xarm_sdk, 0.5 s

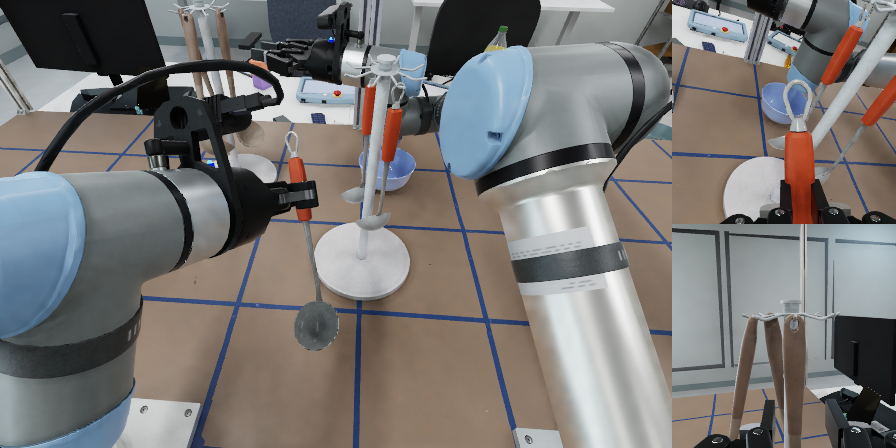R 685 224 348, 24 97 2, 97 -24 0, 36. L 298 98 311, 79 -33 -51, -16 -92 35, 14. Camera -35 30 598, 70 4 -71, 7 -100 2
right.set_servo_cartesian([685.3, 223.7, 348.3, 3.8, -88.9, -107.6])
right.set_gripper_position(351)
left.set_servo_cartesian([298.0, 98.5, 311.3, 145.7, -51.6, 18.2])
left.set_gripper_position(138)

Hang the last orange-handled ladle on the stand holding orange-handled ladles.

right.set_servo_cartesian([685.4, 223.7, 348.5, 3.7, -89.0, -107.5])
right.set_gripper_position(348)
left.set_servo_cartesian([331.0, 37.5, 358.9, 180.6, -74.5, -24.0])
left.set_gripper_position(0)
